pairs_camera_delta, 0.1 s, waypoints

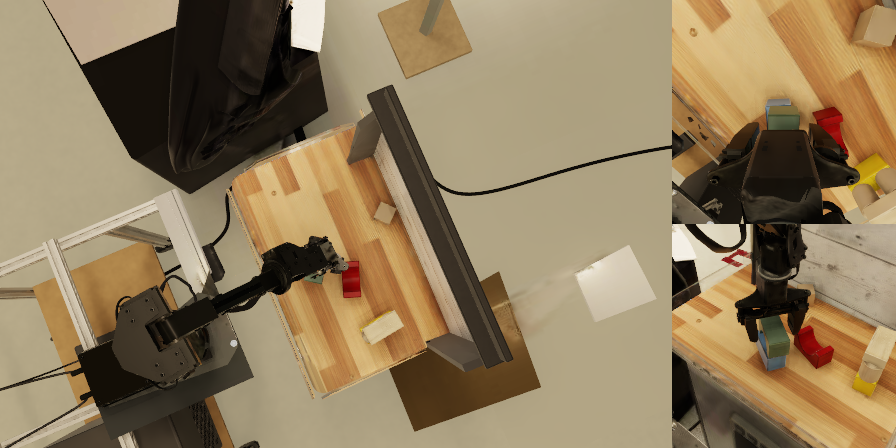R -30 61 1164, 1 7 100, 98 20 -3, 50. Camera 1220, 0 -9 -100

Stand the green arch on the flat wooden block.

position x=-2 y=+2 z=+7 rotation rx=-0.2 ry=-0.3 rz=-0.2 grip=+1
